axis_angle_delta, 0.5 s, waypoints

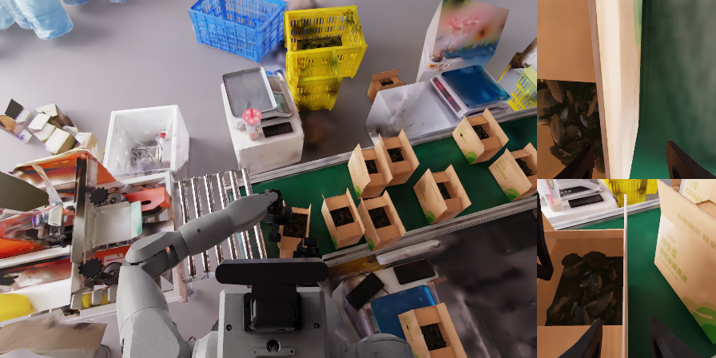R 425 -137 153, 90 -11 -43, -14 -99 -3, 35. L 505 -40 138, -1 -18 -98, 13 98 -17, 51. Camera 23 3 1418, 47 0 -88, -1 -100 -1

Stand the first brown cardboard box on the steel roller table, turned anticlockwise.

right position: 0.3 0.0 0.1; rotation: 0.85 -0.52 0.04 0.5
left position: 0.2 -0.3 0.3; rotation: -0.26 -0.94 0.21 0.7; gripper: 5.1
